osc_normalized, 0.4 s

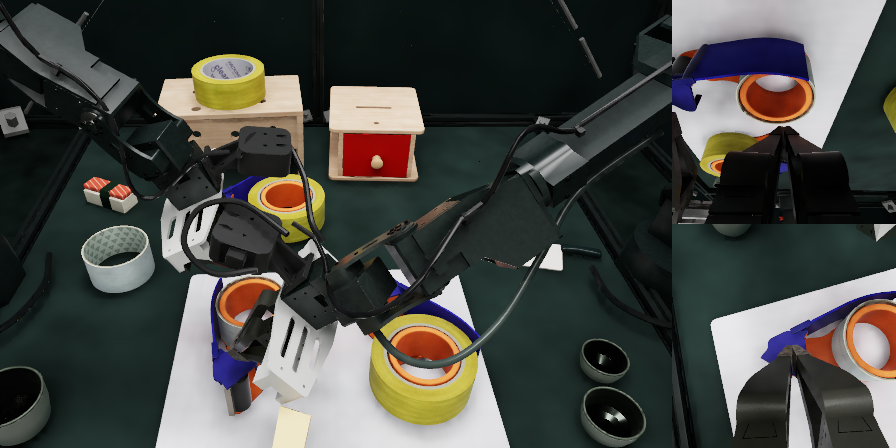R -174 90 92, 17 71 -68, 97 -23 0, 0. L -73 97 108, 3 -44 -90, 100 5 0, 0. Camera -502 23 510, 77 -5 -63, -5 -100 2

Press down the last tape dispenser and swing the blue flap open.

[0.001, 0.001, -0.002, -0.003, 0.002, 0.002, 1.00, 0.002, 0.001, -0.003, 0.000, 0.000, 0.000, 1.00]
